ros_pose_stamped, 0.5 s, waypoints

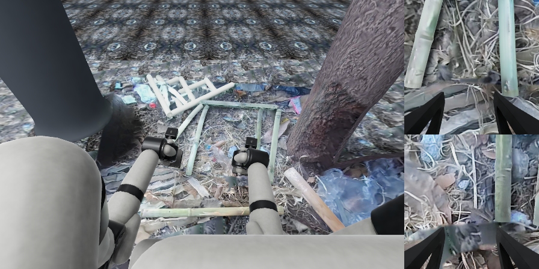R 533 -119 69, 46 -12 -88, -25 -97 0, 54. L 562 179 92, 48 -8 -87, -18 -98 -1, 52. Base. Camera 65 59 749, 70 0 -72, 0 -100 0
right_pose: {position: {x: 0.5332, y: -0.1188, z: 0.0688}, orientation: {x: 0.962, y: -0.120, z: 0.244, w: 0.033}}
right_gripper: {position: 0.0536}
left_pose: {position: {x: 0.5615, y: 0.1795, z: 0.0916}, orientation: {x: 0.964, y: -0.088, z: 0.250, w: 0.018}}
left_gripper: {position: 0.0523}
base: {forward: 0.0000, left: 0.0000, turn_left: 0.000}

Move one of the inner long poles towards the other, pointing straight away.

right_pose: {position: {x: 0.5340, y: -0.1196, z: 0.0698}, orientation: {x: 0.962, y: -0.120, z: 0.242, w: 0.030}}
right_gripper: {position: 0.0531}
left_pose: {position: {x: 0.5616, y: 0.1797, z: 0.0916}, orientation: {x: 0.963, y: -0.087, z: 0.253, w: 0.013}}
left_gripper: {position: 0.0542}
base: {forward: 0.0189, left: -0.0160, turn_left: 0.003}
